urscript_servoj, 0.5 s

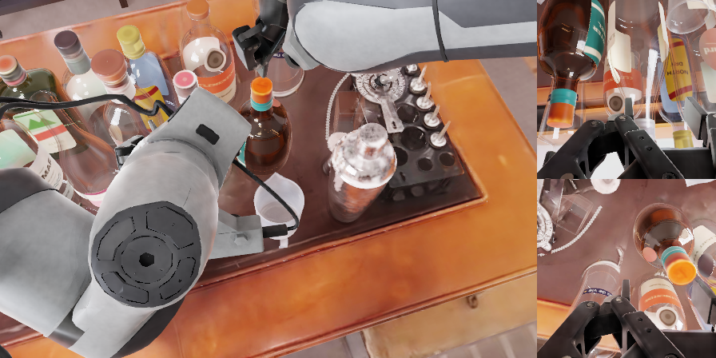R joints 6 13 28 -110 -11 129 23, 546 -139 245, 14 5 -99, -26 97 1, 58. L joints 64 -36 -111 -128 -7 174 -46, 491 11 214, 68 -10 -72, 16 99 1, 50. Camera 153 -3 761, 40 -12 -91, -29 -96 0
servoj([0.0993, 0.2314, 0.4874, -1.9175, -0.1992, 2.2570, 0.4017]) # right
rq_move(85) # right
servoj([1.1169, -0.6309, -1.9305, -2.2327, -0.1194, 3.0315, -0.8018]) # left
rq_move(109) # left

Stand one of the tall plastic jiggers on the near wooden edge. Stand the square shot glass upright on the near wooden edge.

servoj([0.0752, 0.2016, 0.4096, -1.9908, -0.1577, 2.2161, 0.6914]) # right
rq_move(78) # right
servoj([1.3599, -0.4092, -2.1409, -2.1419, -0.1501, 2.7324, -0.6129]) # left
rq_move(91) # left
